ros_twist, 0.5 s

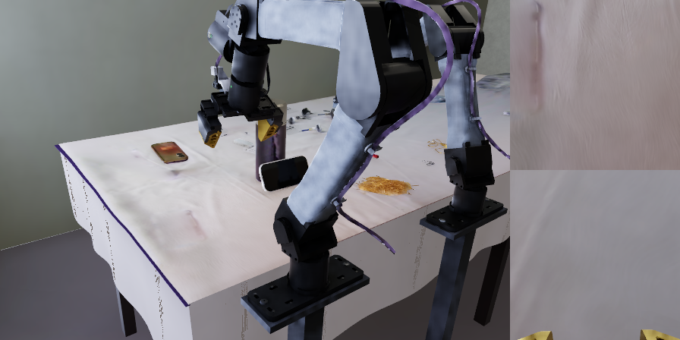R 385 -260 88, 20 46 -87, 45 -83 -34, 31. L 231 219 206, 39 -8 -92, -17 -98 1, 92. Camera -417 617 448, 77 -52 -38, -56 -83 0

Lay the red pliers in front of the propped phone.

right_twist: {linear: {x: 0.022, y: -0.114, z: 0.020}, angular: {x: -0.49, y: 0.17, z: -0.70}}
right_gripper: {position: 0.032}
left_twist: {linear: {x: 0.000, y: 0.000, z: 0.000}, angular: {x: 0.00, y: 0.00, z: 0.00}}
left_gripper: {position: 0.093}
